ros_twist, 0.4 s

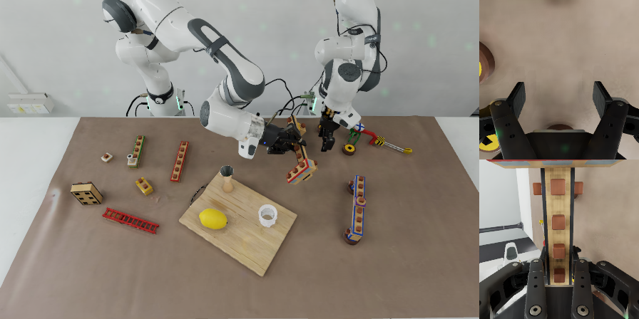R 465 158 181, -6 87 -50, 3 -50 -87, 32. L 335 294 36, 0 0 -100, 100 -6 0, 74. Camera 1043 -50 897, -59 1 -81, 1 100 1

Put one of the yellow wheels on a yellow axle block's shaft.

right_twist: {linear: {x: 0.001, y: 0.000, z: 0.001}, angular: {x: 0.00, y: 0.00, z: 0.00}}
right_gripper: {position: 0.000}
left_twist: {linear: {x: -0.008, y: -0.088, z: 0.047}, angular: {x: -0.27, y: -0.05, z: 0.38}}
left_gripper: {position: 0.074}
